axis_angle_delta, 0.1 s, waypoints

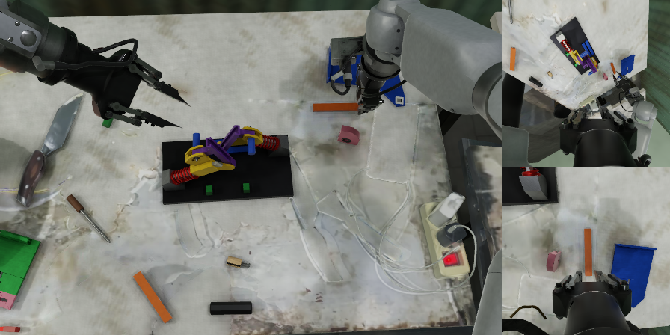R 616 -258 13, 4 -1 -100, 100 -2 4, 27. L 452 77 337, -8 -69 -72, 84 -43 32, 31. Camera 119 -7 996, 35 -2 -94, -5 -100 0

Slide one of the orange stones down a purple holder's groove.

right position: 0.0 -0.1 -0.1; rotation: 0.17 0.29 -0.94 0.3; gripper: 0.0
left position: 0.0 0.0 0.0; gripper: 3.2
